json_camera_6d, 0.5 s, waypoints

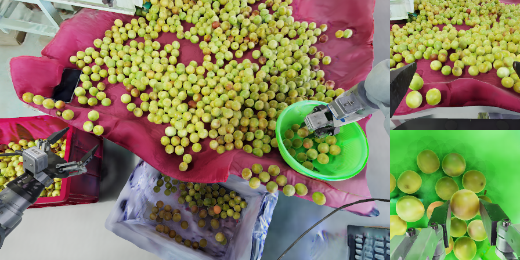R 352 9 721, -19 36 91, -36 -89 27, 31. L -300 16 597, 47 -68 56, 88 44 -20, 101. Camera 1091, -1 -34 -94
{"right": {"position": [0.352, 0.009, 0.721], "rotation": [-0.913, 0.280, -0.297, -0.363, -0.890, 0.275], "gripper": 0.031}, "left": {"position": [-0.300, 0.016, 0.597], "rotation": [0.115, -0.587, -0.802, 0.876, 0.440, -0.197], "gripper": 0.101}}

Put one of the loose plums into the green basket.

{"right": {"position": [0.361, 0.005, 0.737], "rotation": [-0.912, 0.282, -0.298, -0.364, -0.892, 0.269], "gripper": 0.026}, "left": {"position": [-0.300, 0.016, 0.597], "rotation": [0.115, -0.587, -0.802, 0.876, 0.440, -0.197], "gripper": 0.101}}
